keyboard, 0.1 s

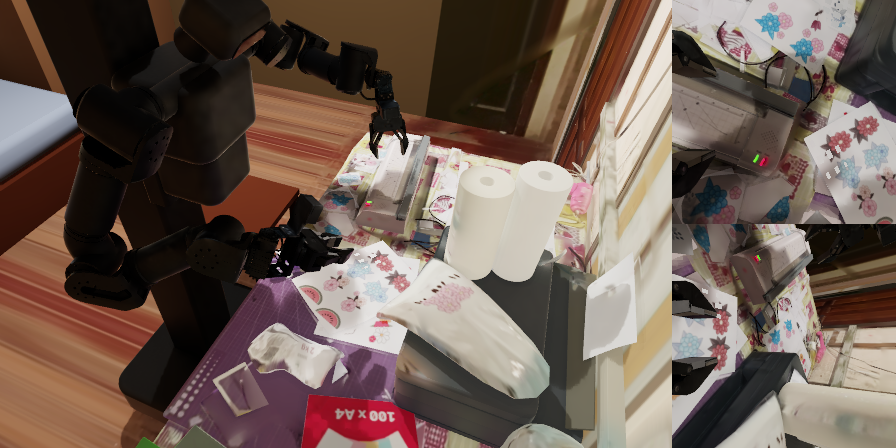R 11 754 733, 73 45 51, 57 2 -82, 38. L 155 770 1126, 14 94 -31, -99 13 -7, 67. Camera 961, 0 68 73, 100 0 0

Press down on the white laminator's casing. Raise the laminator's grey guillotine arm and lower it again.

R> d7 f6 w24 q3 x13 L> d2 f6 s8 i3 e4 j1 x9
